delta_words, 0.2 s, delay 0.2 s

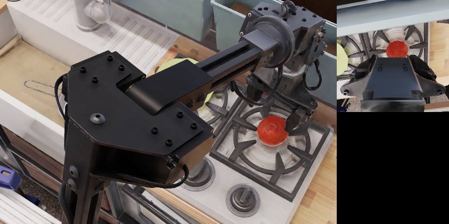R 145 516 333, 0 100 -2, 74 -1 -67, 56. Camera 600, 0 84 54, 100 0 0

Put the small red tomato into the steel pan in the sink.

R right 4 down 7 near 3 tipaway 1 ccw 5 open 1
